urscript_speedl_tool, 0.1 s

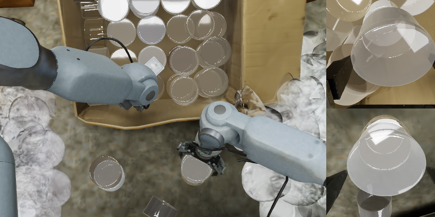R 101 1078 195, -11 98 -18, 87 0 -50, 101. L -116 1018 411, -20 93 30, 69 35 -63, 92. Camera 1195, 0 94 33, 100 0 0

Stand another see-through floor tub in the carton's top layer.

speedl(in_tool([0.000, 0.003, 0.011, -0.02, -0.01, -0.04]), a=5) # right
rq_move(64) # right
speedl(in_tool([0.008, -0.009, 0.078, 0.09, 0.04, 0.01]), a=5) # left
rq_move(63) # left
